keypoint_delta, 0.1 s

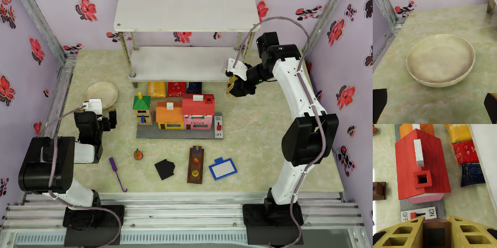R 153 721 550, -62 77 14, 14 -7 99, 19. L -345 862 541, -20 38 90, 98 16 14, 93. Camera 952, 0 87 49, 100 0 0

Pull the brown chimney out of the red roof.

R514542527501499517495501478 L500500500
